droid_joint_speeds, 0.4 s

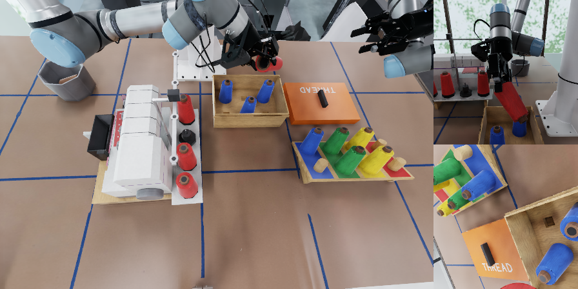R joints 21 -34 92 -61 111 110, 318 218 277, -2 68 -73, -36 -68 -63, 64. L joints -74 -86 -94 -237 -151 -53, 309 486 357, -2 -93 -38, -100 3 0, 70. Camera 801 6 705, -41 7 -91, 6 100 5

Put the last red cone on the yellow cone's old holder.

[-0.06, 0.10, -0.15, 0.24, -0.07, 1.61, 0.73, 0.17, 0.04, -0.05, 0.24, 0.10, 0.27, 0.20]
